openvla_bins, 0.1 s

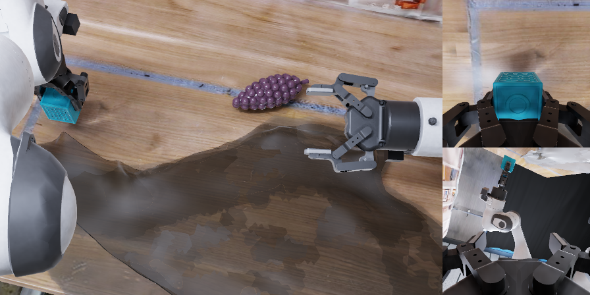R 134 -39 937, -100 -5 2, -5 99 -14, 85. L -289 -86 1127, 5 47 88, 97 17 -15, 51. Camera 1045, 0 -46 -89

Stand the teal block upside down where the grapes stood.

128 128 128 128 128 128 255 126 130 133 128 126 130 34
